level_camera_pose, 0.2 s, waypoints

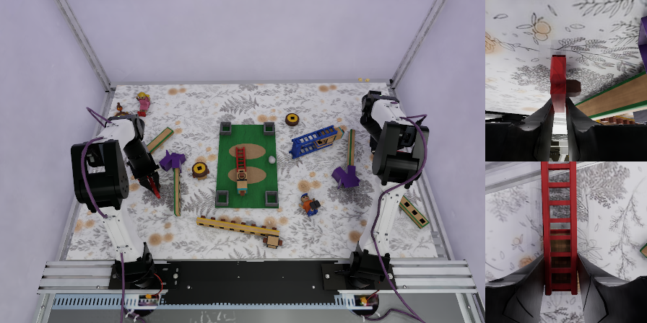R 484 919 575, 68 71 -16, -25 2 -97, 31. L -298 915 439, 12 97 -22, 87 0 49, 11. Camera 944, -1 86 51, 100 1 0
R621730394568571484475502403031 L426729360512597478587500549011

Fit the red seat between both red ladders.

R620721393569570483475501403000 L426720359513597478587500549000
